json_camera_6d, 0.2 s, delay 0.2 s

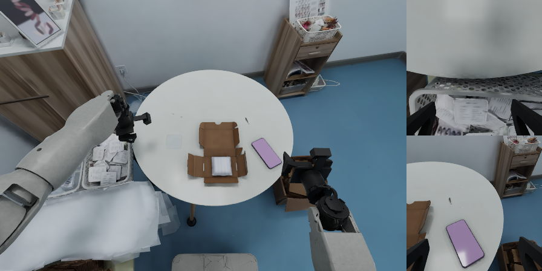R 317 65 661, 2 -61 79, 100 2 -2, 89. L -316 -7 872, -3 49 87, 26 85 -46, 75. Base. Camera 834, 0 -52 -85
{"right": {"position": [0.317, 0.065, 0.661], "rotation": [0.002, -0.790, -0.613, 1.000, 0.016, -0.018], "gripper": 0.089}, "left": {"position": [-0.316, -0.007, 0.872], "rotation": [0.965, -0.214, 0.150, 0.260, 0.848, -0.462], "gripper": 0.075}, "base": [0.000, 0.000, 0.000]}

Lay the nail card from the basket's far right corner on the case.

{"right": {"position": [0.317, 0.065, 0.661], "rotation": [0.002, -0.790, -0.613, 1.000, 0.016, -0.018], "gripper": 0.089}, "left": {"position": [-0.369, -0.007, 0.866], "rotation": [0.948, -0.264, 0.179, 0.317, 0.841, -0.438], "gripper": 0.075}, "base": [0.000, 0.000, 0.000]}
